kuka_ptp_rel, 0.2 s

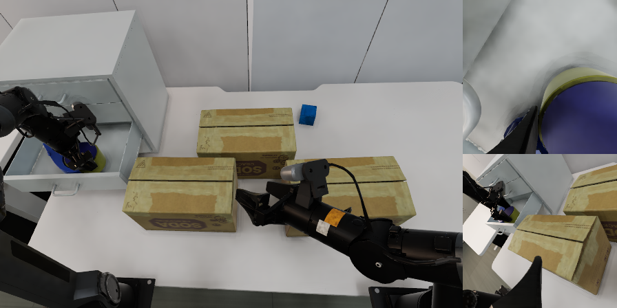R joints 63 76 -25 31 -24 15, 188 0 253, 55 73 -40, 45 -66 -59, 82. L joints 20 106 -74 -2 58 73, 334 453 163, 11 0 -99, -72 -69 -7, 87. Camera -11 9 705, 53 8 -84, 3 -100 -8

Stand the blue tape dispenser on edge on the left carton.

R: PTP_REL {A1 -0.23, A2 0.07, A3 0.06, A4 -0.53, A5 0.00, A6 0.45}
R: GRIP(81.5)
L: PTP_REL {A1 -2.35, A2 -6.19, A3 2.22, A4 -3.23, A5 -1.44, A6 -6.44}
L: GRIP(46.1)
